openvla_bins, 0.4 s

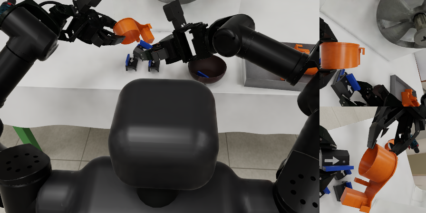R -42 -176 942, -77 2 63, 54 -51 67, 38. L -136 -241 930, 67 -9 74, 44 85 -30, 47. Camera 685, -2 -68 -74

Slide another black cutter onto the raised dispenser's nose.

166 114 126 120 128 177 0 144 134 122 128 126 127 0
